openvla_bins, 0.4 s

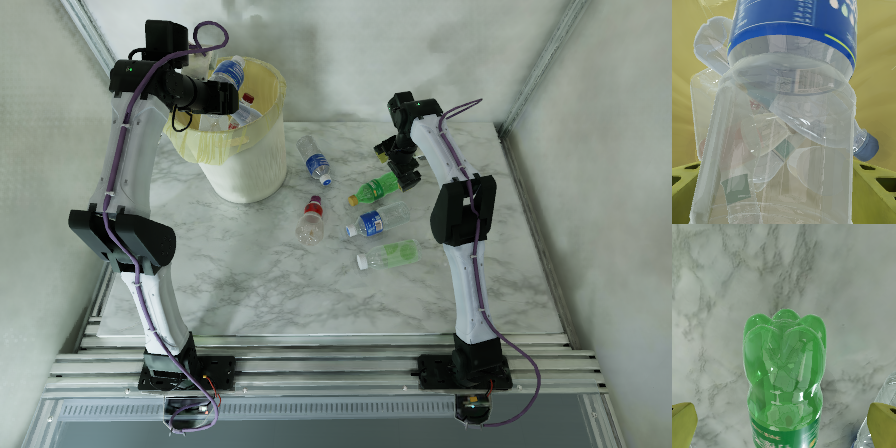R 155 -142 969, -10 38 92, 50 81 -29, 86. L -263 -270 771, 13 -21 97, 99 7 -12, 62. Camera 851, 1 -51 -86

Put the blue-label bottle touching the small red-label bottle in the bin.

128 128 128 128 128 128 235 128 128 128 128 128 128 61
